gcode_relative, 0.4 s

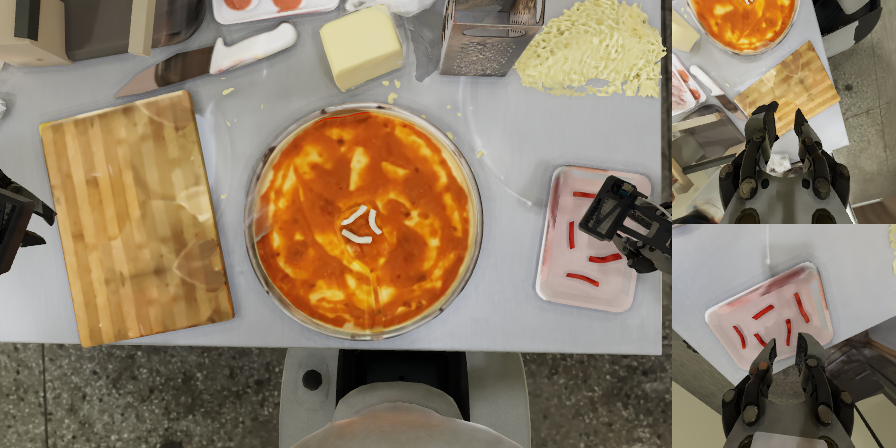R 294 -282 58, 17 30 -94, 86 -51 0, 27. L 300 396 275, -16 -41 -90, -93 38 0, 20. Camera 302 11 833, -1 11 -99, 0 -99 -11

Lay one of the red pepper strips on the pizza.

T1 G91 G1 X-0.6 Y-0.3 Z-0.8 A-0.1 B0.0 C0.2 S25.9
T2 G91 G1 X0.1 Y9.1 Z4.8 A0.1 B0.1 C1.3 S20.9
